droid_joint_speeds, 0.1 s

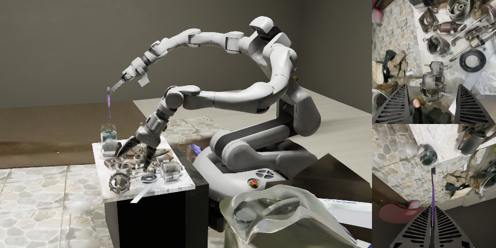R joints 43 -71 -96 -113 -51 8 57, 719 -311 277, 78 -11 -61, 29 93 21, 5. L joints -8 48 56 -79 19 7 -62, 731 237 122, 49 -21 -85, -82 21 -53, 114. Camera 1020 1686 823, -32 -88 -34, -94 34 0

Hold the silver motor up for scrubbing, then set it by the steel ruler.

[0.03, 0.02, -0.03, 0.07, -0.15, 0.13, -0.04, 1.00, -0.07, -0.06, 0.08, 0.06, 0.09, -0.06, -0.04, 0.05]
